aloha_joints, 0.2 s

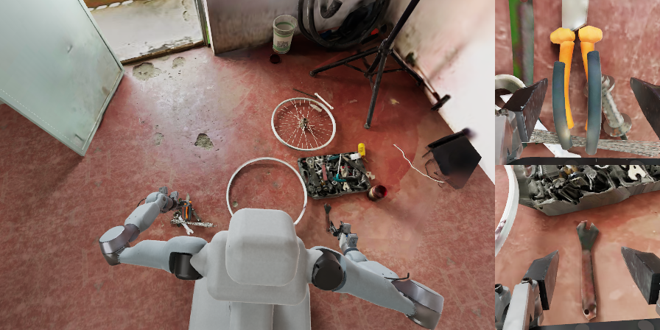R joints -119 20 18 97 66 24 10, 263 -472 153, 74 1 -67, 0 -100 -1, 58. L joints 53 -23 22 -73 -98 39 3, 318 437 64, 15 -29 -94, 24 -92 32, 72. Camera -21 31 1557, 40 2 -92, 6 -100 0
[0.923, -0.393, 0.378, -1.271, -1.703, 0.680, 0.054, 0.71, -2.076, 0.344, 0.318, 1.694, 1.155, 0.417, 0.173, 0.57]

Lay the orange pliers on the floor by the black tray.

[0.913, -0.419, 0.386, -1.234, -1.679, 0.681, 0.079, 0.70, -2.076, 0.344, 0.318, 1.694, 1.155, 0.417, 0.173, 0.57]
